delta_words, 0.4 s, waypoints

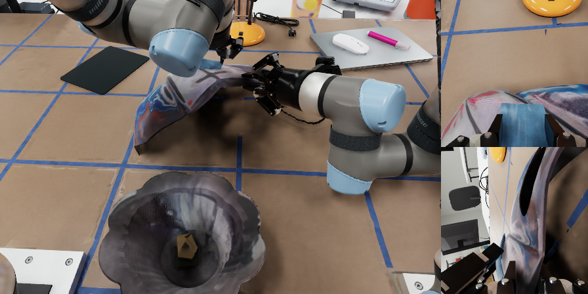R 60 394 572, -61 34 71, 13 93 -34, 22. L -24 381 645, -3 83 55, 99 9 -7, 44. Camera 481, -1 73 68, 100 1 0

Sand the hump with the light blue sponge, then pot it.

R right 1 down 3 near 1 tipnear 1 close 21 L right 17 down 7 away 12 tipnear 4 ccw 1 tipleft 4 close 40
